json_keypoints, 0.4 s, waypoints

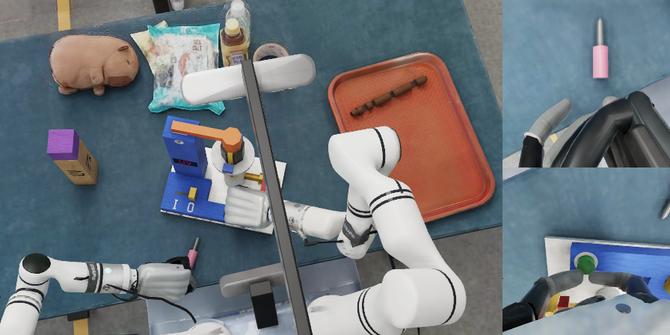R 289 -22 60, 13 -4 -99, 33 94 1, 5, tips 4 100 114, -12 108 146, -14 79 83, -30 81 74, -49 81 77. L 196 160 56, 23 -13 -96, -48 -88 1, 32, tips 5 92 123, 27 121 145, 27 71 84, 38 79 72, 51 86 60. Camera -53 46 1417, 31 -7 -95, -22 -98 0
{"right": {"points": [272.6, -17.1, 179.0, 284.5, -33.6, 60.1, 292.8, -9.7, 60.3], "thumb": [3.7, 100.3, 114.1], "index": [-12.2, 108.2, 145.7], "middle": [-14.4, 78.7, 82.8], "ring": [-30.3, 81.0, 74.0], "little": [-49.2, 80.7, 76.8]}, "left": {"points": [169.1, 175.5, 171.6, 184.1, 136.9, 56.1, 208.9, 182.3, 55.7], "thumb": [4.6, 91.5, 123.2], "index": [26.6, 121.0, 145.4], "middle": [27.3, 71.1, 84.1], "ring": [37.9, 79.3, 71.8], "little": [51.1, 85.8, 59.5]}}

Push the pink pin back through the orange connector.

{"right": {"points": [272.7, -17.1, 179.1, 284.6, -33.2, 60.1, 292.8, -10.0, 60.3], "thumb": [3.6, 100.1, 114.6], "index": [-12.2, 108.3, 145.7], "middle": [-14.4, 78.6, 82.9]}, "left": {"points": [185.7, 149.1, 155.8, 199.3, 107.8, 40.3, 227.2, 158.6, 39.9], "thumb": [4.4, 92.0, 122.4], "index": [26.6, 120.6, 145.3], "little": [51.2, 85.8, 59.6]}}
